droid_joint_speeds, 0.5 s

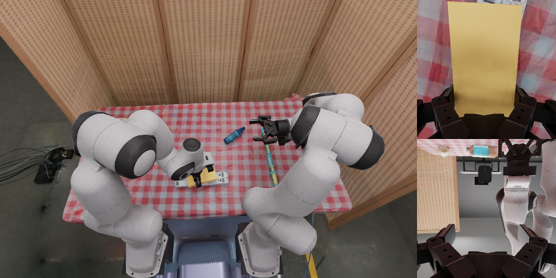R joints -42 16 11 -131 58 74 -15, 407 -226 278, -7 100 0, -100 -7 0, 85. L joints -13 6 -21 -164 15 170 -19, 280 36 41, 1 0 -100, -96 -27 -1, 70. Camera -191 -29 1116, 55 0 -84, 0 -100 0

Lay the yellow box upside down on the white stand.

[0.00, 0.00, 0.00, 0.00, 0.00, 0.00, 0.00, 0.00, -0.02, 0.00, 0.02, -0.01, 0.01, 0.01, -0.01, 0.58]
